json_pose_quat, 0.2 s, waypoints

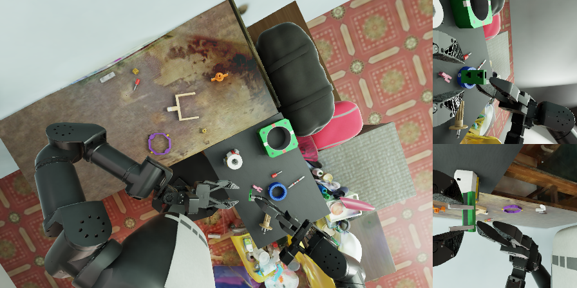R 311 -127 169, -13 96 -26, -3 26 96, 39. L 272 -58 166, 54 -79 -28, -80 -59 13, 42. Camera 416 173 819, -8 -7 -99, 66 -75 0
{"right": {"position": [0.311, -0.127, 0.169], "rotation": [0.044, 0.052, -0.793, -0.606], "gripper": 0.039}, "left": {"position": [0.272, -0.058, 0.166], "rotation": [0.317, 0.730, -0.325, 0.511], "gripper": 0.042}}

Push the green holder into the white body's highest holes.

{"right": {"position": [0.310, -0.127, 0.169], "gripper": 0.000}, "left": {"gripper": 0.044}}
